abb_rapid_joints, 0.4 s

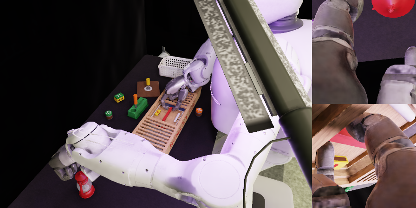R joints 82 -44 -29 112 -90 -19 -34, 348 -25 54, -3 41 -91, -100 -8 0, 21, tips -45 -80 198, -44 -108 198, -26 -77 96, -5 -81 91, 14 -87 80. L joints 36 -69 59 84 -111 34 -7, 483 469 148, -1 -4 -100, 91 42 -3, 59, tips -49 61 200, -48 131 199, -22 72 103, -2 75 100, 16 82 88. Camera 82 756 804, 30 -69 -66, -91 -40 1
T_ROB_R: MoveAbsJ [82.5,-43.9,-28.6,111.6,-89.5,-19.2,-34.0], vmax, fine, tool0;
T_ROB_R: g_MoveTo 21.2;
T_ROB_R: Set_thumb [-45.4,-79.7,197.6];
T_ROB_R: Set_index [-44.2,-108.5,197.7];
T_ROB_R: Set_middle [-25.6,-77.0,96.2];
T_ROB_R: Set_ring [-5.2,-81.2,91.4];
T_ROB_R: Set_little [14.0,-86.7,80.5];
T_ROB_L: MoveAbsJ [36.4,-68.9,59.5,83.5,-110.5,34.4,-7.0], vmax, fine, tool0;
T_ROB_L: g_MoveTo 59.5;
T_ROB_L: Set_thumb [-48.9,61.2,199.8];
T_ROB_L: Set_index [-48.2,130.6,199.0];
T_ROB_L: Set_middle [-21.9,71.9,103.0];
T_ROB_L: Set_ring [-2.0,75.2,100.1];
T_ROB_L: Set_little [16.1,82.3,87.6];

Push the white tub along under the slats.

T_ROB_R: MoveAbsJ [82.5,-43.9,-28.6,111.6,-89.4,-19.1,-34.0], vmax, fine, tool0;
T_ROB_R: g_MoveTo 10.9;
T_ROB_R: Set_thumb [-42.5,-84.6,195.2];
T_ROB_R: Set_index [-42.1,-102.3,195.2];
T_ROB_L: g_MoveTo 61.1;
T_ROB_L: Set_thumb [-48.7,61.6,199.8];
T_ROB_L: Set_index [-47.9,129.8,199.0];
